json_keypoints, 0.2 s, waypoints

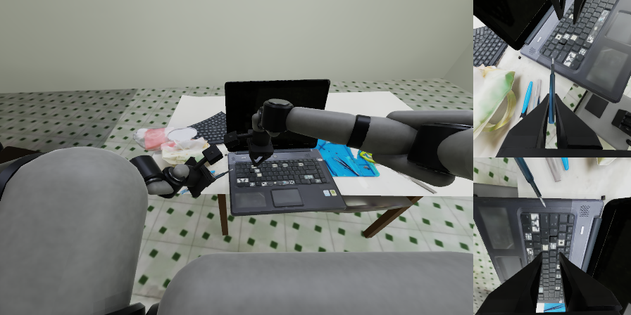R 505 -7 84, 1 9 -100, 100 7 1, 28. L 444 136 64, 48 -49 -73, -82 -55 -17, 9. Base. Camera 64 59 551, 70 0 -72, 0 -100 0
{"right": {"points": [504.5, -17.4, 203.6, 481.3, -8.5, 83.8, 529.1, -5.2, 84.4]}, "left": {"points": [386.8, 194.2, 152.2, 432.3, 127.8, 62.0, 456.3, 144.1, 66.9]}, "base": [0.0, 0.0, 0.000]}

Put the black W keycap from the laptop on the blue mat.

{"right": {"points": [508.5, -11.7, 198.3, 484.9, -6.0, 78.3, 533.2, -2.6, 78.7]}, "left": {"points": [387.6, 201.3, 146.3, 437.6, 138.2, 56.7, 454.8, 150.4, 60.3]}}
